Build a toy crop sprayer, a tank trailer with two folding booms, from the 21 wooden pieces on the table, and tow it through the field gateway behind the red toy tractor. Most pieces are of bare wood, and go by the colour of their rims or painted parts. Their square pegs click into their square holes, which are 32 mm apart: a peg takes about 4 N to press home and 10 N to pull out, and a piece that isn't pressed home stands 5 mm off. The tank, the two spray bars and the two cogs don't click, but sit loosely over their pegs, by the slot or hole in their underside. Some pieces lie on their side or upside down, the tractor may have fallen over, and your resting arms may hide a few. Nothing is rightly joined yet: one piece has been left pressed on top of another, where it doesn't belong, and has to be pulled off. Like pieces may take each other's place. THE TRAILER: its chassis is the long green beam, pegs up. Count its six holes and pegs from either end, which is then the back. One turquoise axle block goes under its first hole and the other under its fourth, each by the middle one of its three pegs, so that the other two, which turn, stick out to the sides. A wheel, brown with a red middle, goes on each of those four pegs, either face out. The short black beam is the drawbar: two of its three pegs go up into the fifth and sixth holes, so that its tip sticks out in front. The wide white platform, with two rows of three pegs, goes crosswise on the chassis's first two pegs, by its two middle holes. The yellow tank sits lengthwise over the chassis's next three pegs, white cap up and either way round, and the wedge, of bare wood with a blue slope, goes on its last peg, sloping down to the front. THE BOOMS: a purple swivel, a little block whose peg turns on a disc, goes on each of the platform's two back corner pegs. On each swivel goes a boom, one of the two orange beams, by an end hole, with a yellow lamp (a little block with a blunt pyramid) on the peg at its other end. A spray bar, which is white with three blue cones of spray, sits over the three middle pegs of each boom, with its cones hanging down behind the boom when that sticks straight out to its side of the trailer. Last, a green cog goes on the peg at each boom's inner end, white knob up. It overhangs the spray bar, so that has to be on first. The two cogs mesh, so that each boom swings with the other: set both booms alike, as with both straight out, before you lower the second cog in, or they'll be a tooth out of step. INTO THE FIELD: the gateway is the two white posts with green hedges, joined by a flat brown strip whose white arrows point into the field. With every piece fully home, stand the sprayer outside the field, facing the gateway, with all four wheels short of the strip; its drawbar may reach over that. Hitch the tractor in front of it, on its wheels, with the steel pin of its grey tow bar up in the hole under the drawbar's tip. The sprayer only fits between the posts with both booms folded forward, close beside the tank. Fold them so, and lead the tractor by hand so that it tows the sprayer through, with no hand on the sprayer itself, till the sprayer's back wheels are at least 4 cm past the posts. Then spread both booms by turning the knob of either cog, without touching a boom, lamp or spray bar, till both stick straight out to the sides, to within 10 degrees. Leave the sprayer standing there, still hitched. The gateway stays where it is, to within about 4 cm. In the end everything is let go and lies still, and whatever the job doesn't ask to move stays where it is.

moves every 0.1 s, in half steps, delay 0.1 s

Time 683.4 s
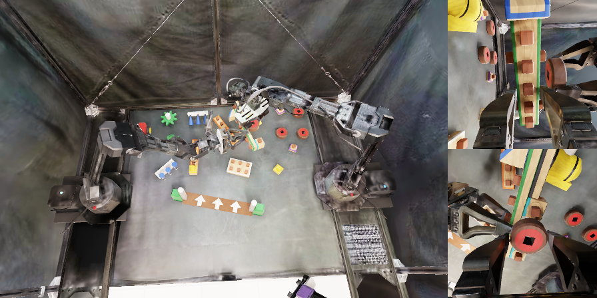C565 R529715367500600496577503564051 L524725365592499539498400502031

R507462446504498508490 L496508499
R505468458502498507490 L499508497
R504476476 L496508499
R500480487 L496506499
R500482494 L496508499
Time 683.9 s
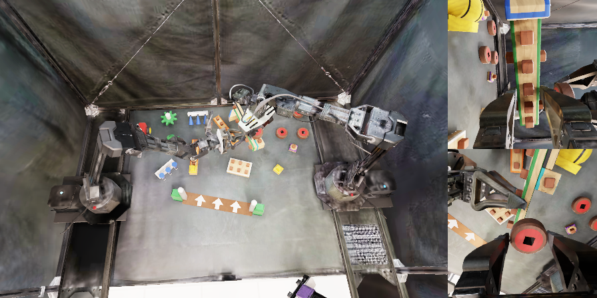C565 R531712358499600496577504564051 L524725365592500539499400502031

R499482497503500505490 L498506499
R497482495
R497482495
R497486497
R496490499
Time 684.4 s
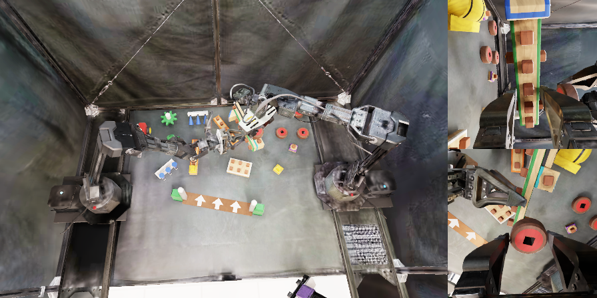C565 R531711357497600497577504564051 L523725365592500539499400503031

R497494501
R498496499
R497494501
R497496501
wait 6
R498502512500496500490
R495502523500492500490
R489506547500486500490
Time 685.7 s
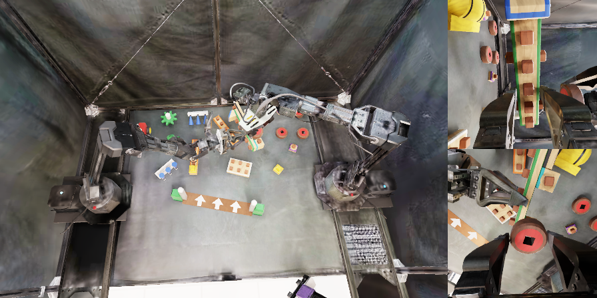C565 R530709357496600497575505566051 L523725365592500539499400503031

R488512563501482498490
R487514578501480498490
R487514580501478496490
R490520568499480496490
R493524561499484497490
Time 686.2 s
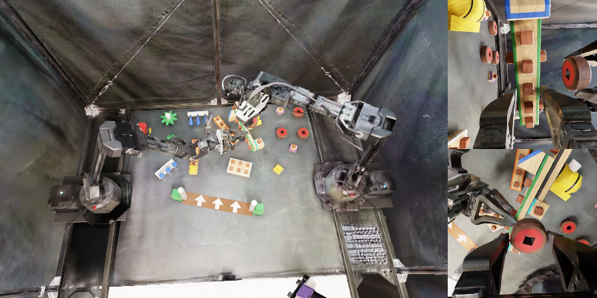C565 R527710370496600497563505577051 L523725365592500539499400503031

R498528537499490497490
R503530518
R504528508
R510532503
R510528501
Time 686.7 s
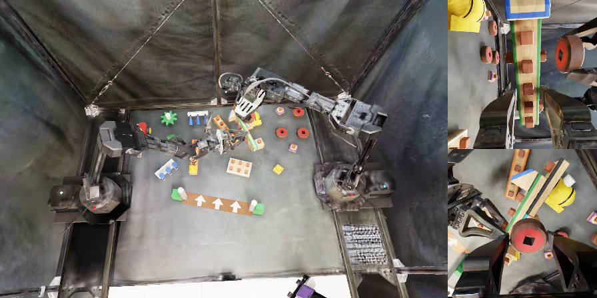C565 R525714376495600498559505581051 L523725365592500539499400503031

R510522503
R508516502
R510514503
R508514502
R510514501
R508512501
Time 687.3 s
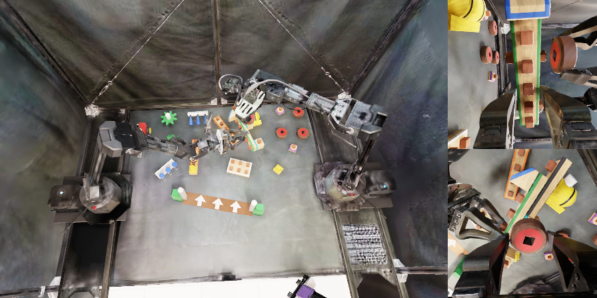C565 R525716376496600497559505581051 L523725365592500539499400503031

R506508502
R504504501
hold
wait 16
R503504499
R505506497
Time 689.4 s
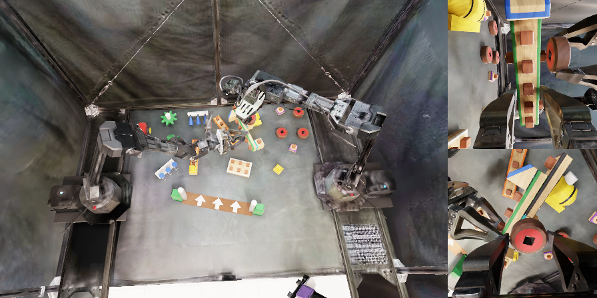C565 R526717376497600497559504581051 L523725365592500539499400503031

R504506499
hold
R500498500
hold
R500496500
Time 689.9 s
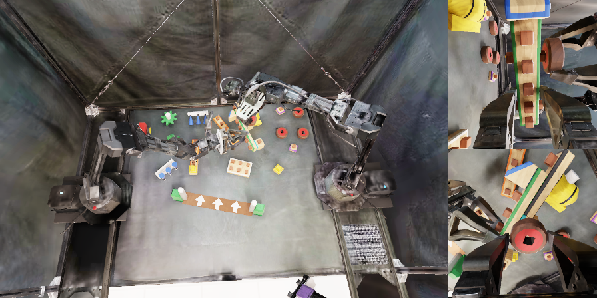C565 R527719376497600496559504581051 L523726365592501539500400503031

hold
R500498500
hold
R500500500
R498500499
R498502499
R497502501
R496504499
R495504496
R497508497
R499512497
R500510500
R499510497
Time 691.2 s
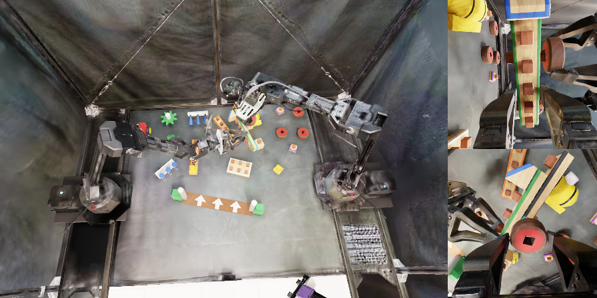C565 R527719376496600497559504581051 L523726365592501539500400503031

R499510497
R499510497
R499510497
R499510497
R499510496
R499508497
R501508498
R500508500 L501496498
hold
R502504501
L500496500
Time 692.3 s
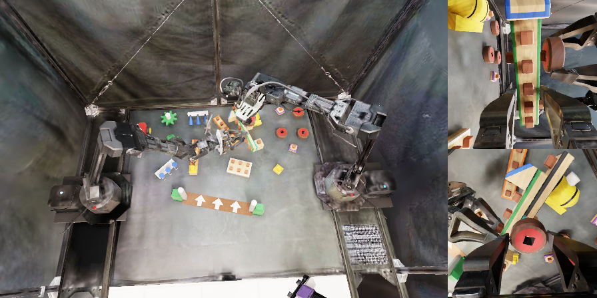C565 R526720376496600497559505581051 L523726365592501539500400503031

L499496502
L502494501
L502492501
L502492501
L502494501
L502496501
L502494501
L499496502
L502496501
L502494501
L502496501
L499496502
L502496501
L502494501
L502496501
L502496501
hold
L502496501
L502496501
L502494501
hold
R500488500
R500478500
R509468486
R514462471
R522460452 L496506501
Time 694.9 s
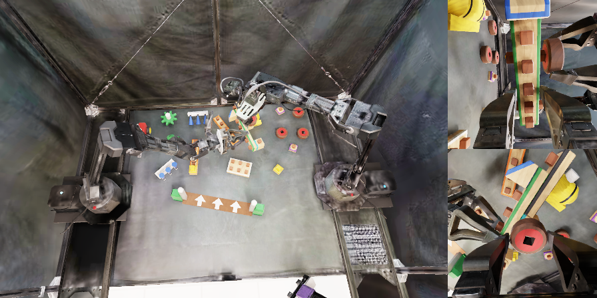C565 R528718375498600496559504581051 L524725365592500539499400502031

R525458437 L496510499
R527460431 L496516501
R527458435502500507490 L496518499
R521464448502500507490 L496518501
R517470459500498506490 L496516499
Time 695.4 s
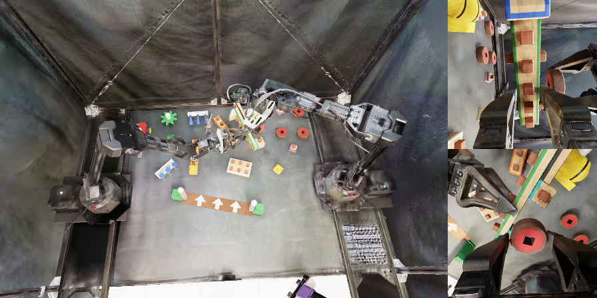C565 R534713363499600496559504580051 L524724365592499539498400502031

R507478477 L497514497
R501482485 L497514497
R498482493 L497512497
R497482495 L497510497
R497484497 L498508499
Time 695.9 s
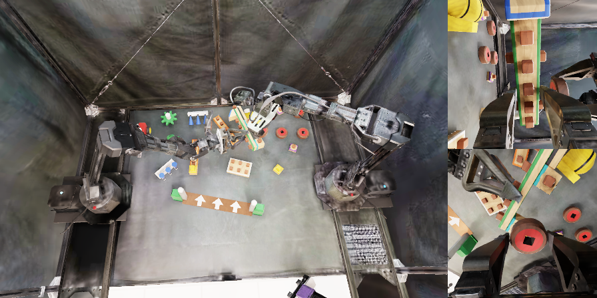C565 R536712360498600495559505581051 L523725365592500539499400502031

R497488495 L499504502
R497490497 L499504502
R496494499 L500506500
R497496501 L500506500
R499496502 L500504500
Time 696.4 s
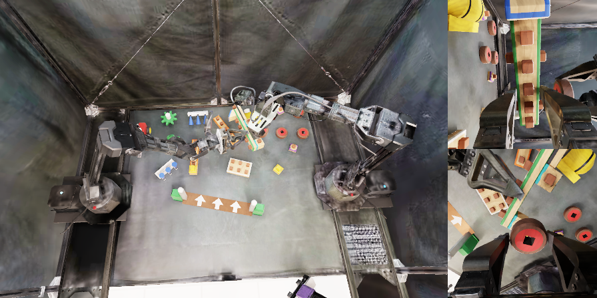C565 R536710359497600495559506581051 L523725365592500539499400503031

R497496501 L500504500
L500504500
hold
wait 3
R496500513500504500490
R490502524500506500490
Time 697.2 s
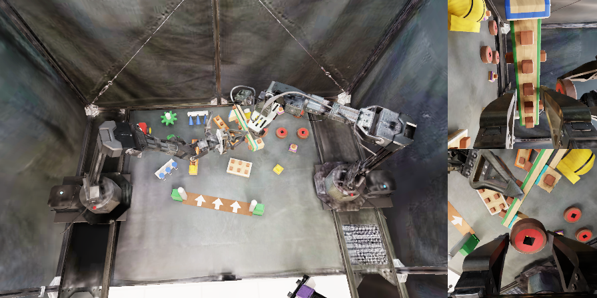C565 R536710359496600496559506581051 L523725365592501539499400503031

R479506544501510498490
R475514559499516497490
R471514570499518497490
R468514574499518497490
R473518565501516498490
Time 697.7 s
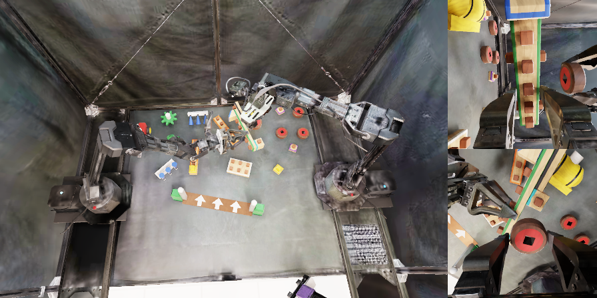C565 R529710368495600496565506576051 L523725365592501539500400503031

R478522556499512497490
R489526534499508497490
R500530519
R504530508
R509532505
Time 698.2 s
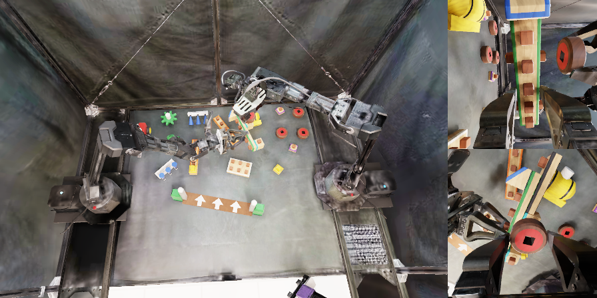C565 R525713375495600497569506572051 L523725365592501539500400503031

R510530503
R510522503
R509516505
R510516503
R510516503
R510516503
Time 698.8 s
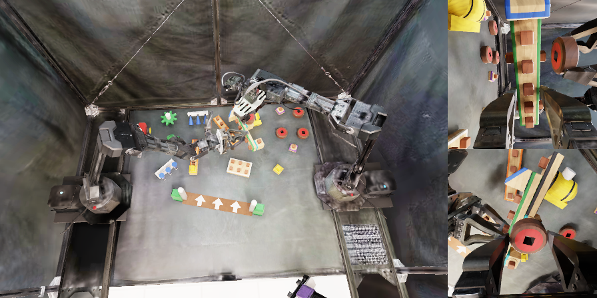C565 R525715375495600497569506572051 L523725365592501539500400503031

R507512504
R505506504
hold
hold
hold
